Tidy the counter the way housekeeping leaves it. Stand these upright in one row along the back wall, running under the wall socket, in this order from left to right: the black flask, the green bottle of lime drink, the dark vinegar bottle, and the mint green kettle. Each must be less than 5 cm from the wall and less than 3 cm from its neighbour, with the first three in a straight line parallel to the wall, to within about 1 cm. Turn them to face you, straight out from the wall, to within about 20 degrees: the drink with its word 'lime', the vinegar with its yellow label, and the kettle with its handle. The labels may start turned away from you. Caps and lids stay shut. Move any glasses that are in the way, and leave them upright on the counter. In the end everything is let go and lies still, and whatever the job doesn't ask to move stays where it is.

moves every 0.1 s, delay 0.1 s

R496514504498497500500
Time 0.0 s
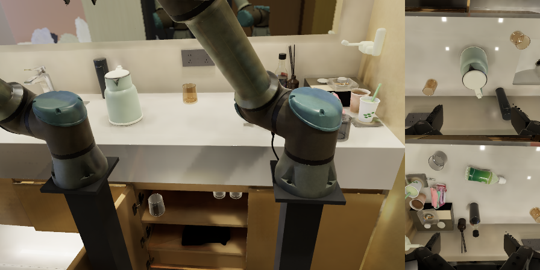C530 R578519493505587549400500510088 L392520510502588548400498508088

R492528508496494501500
R486549514491487501500
R484559517488483500500
R481567520484477499500
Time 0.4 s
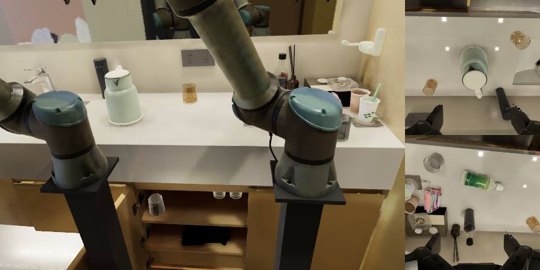C530 R574533497499591541400500497088 L392520510502588548400498508088

R481568520483475498500
R482567519481472496500
R483566518481472494500
R483564518481471492500
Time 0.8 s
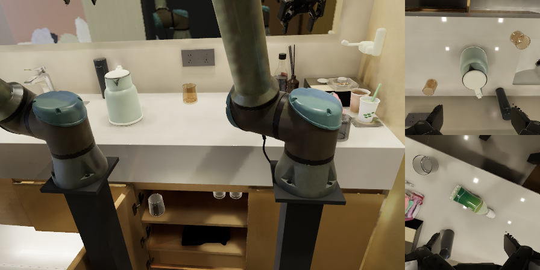C530 R567558503493598518407500464088 L392520510502588548400498508088

R484562518482471491500
R484562518483471489500
R485562518484471488500
R484563519486471487500
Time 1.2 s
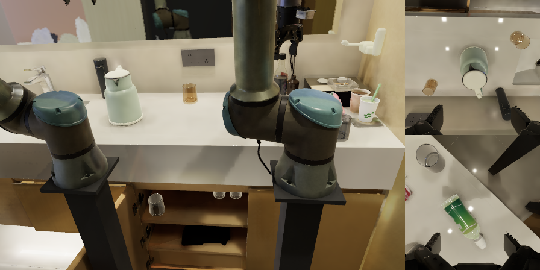C530 R562580510505600495426500433088 L392520510502588548400498508088

R485564519487471486500
R484566520489473485500
R484568519490474485500
R485565518492479487500
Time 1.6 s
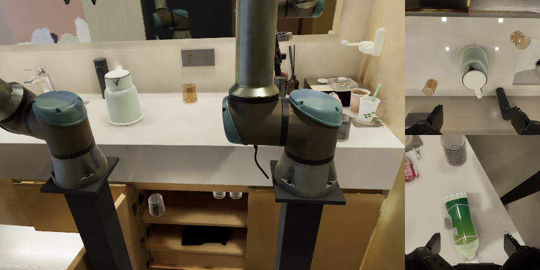C530 R556604517526596487453500412088 L392520510502588548400498508088

R486560516494482489500
R490546511497488492500
R492534509498491494500
R497517503499496497500
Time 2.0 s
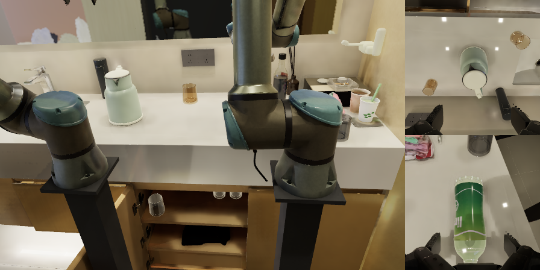C530 R552621521540591488470500405088 L392520510502588548400498508088

R498508502
hold
hold
hold
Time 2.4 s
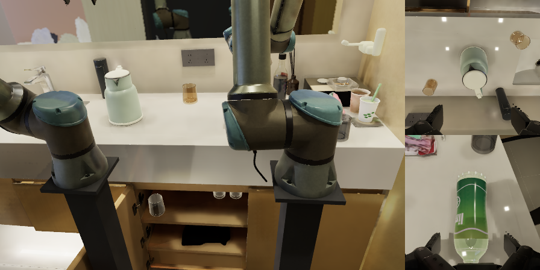C530 R551623522541590488471500404088 L392520510502588548400498508088

R505510498
R509520497500501501500
R516536494
R518543493
R518542492
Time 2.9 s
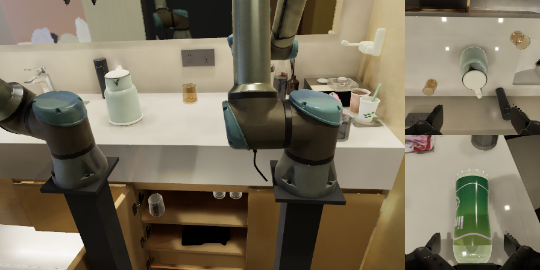C530 R556634521540591488471500404088 L392520510502588548400498508088

R515534494
R510523496
R507517497
R504508497500501500460
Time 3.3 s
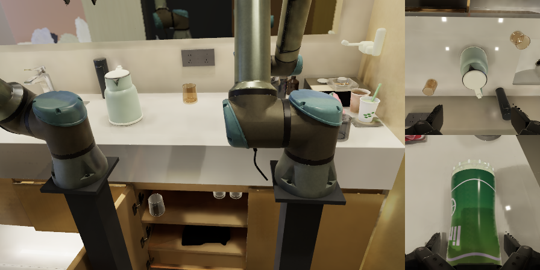C530 R560643519540591488471500404088 L392520510502588548400498508088

R502504498500501500460
R500501499500500500460
R500501500500500500460
R499499499499500500460
